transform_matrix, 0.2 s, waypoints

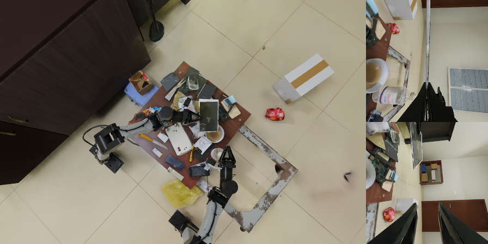R 456 -178 258, 82 57 -7, 7 3 100, 36. L 498 19 225, 61 -79 -5, 5 -3 100, 3. Camera 302 -34 1282, 12 10 -99, 64 -77 0
right matrix: -0.574 0.072 0.816 0.456 0.819 0.027 0.574 -0.178 0.019 0.997 -0.074 0.258; gripper: 0.036
left matrix: 0.793 0.047 0.608 0.498 0.609 -0.030 -0.792 0.019 -0.019 0.998 -0.052 0.225; gripper: 0.003

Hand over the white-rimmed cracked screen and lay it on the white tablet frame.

right matrix: -0.478 0.143 0.867 0.402 0.878 0.071 0.473 -0.230 0.006 0.987 -0.160 0.269; gripper: 0.046
left matrix: 0.719 0.072 0.691 0.443 0.695 -0.060 -0.717 0.063 -0.010 0.996 -0.094 0.210; gripper: 0.000
